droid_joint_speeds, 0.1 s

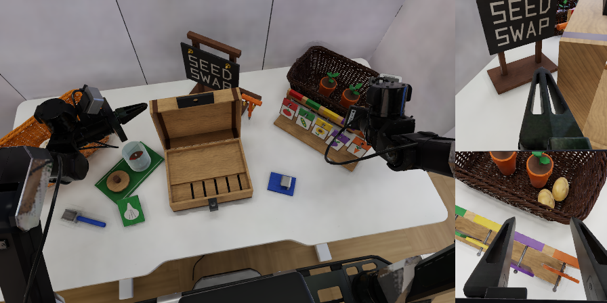R joints -2 99 -44 -15 -18 13, 389 -399 179, 72 -34 -60, -42 -91 2, 53. L joints -4 138 -69 -62 -62 5, 496 137 189, 38 -92 -5, -93 -38 0, 0. Camera 45 7 757, 46 -9 -89, -18 -98 0

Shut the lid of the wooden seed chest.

[-0.26, 0.23, -0.50, 0.30, 0.47, -0.32, 0.47, 0.00, 0.00, 0.00, 0.00, 0.00, 0.00, 1.00]
